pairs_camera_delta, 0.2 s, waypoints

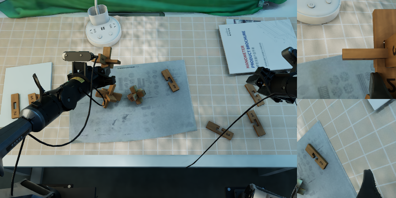R 317 -42 769, -34 -8 94, 77 55 33, 45. L -140 -88 805, 32 -42 85, 94 9 -32, 24. Camera 855, 0 -38 -92

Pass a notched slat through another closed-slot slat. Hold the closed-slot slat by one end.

R: position x=+33 y=+14 z=+23 rotation rx=+3.3 ry=+3.8 rz=-14.1 grip=-1 | L: position x=-26 y=-4 z=+5 rotation rx=-12.7 ry=+7.4 rz=-17.1 grip=-24
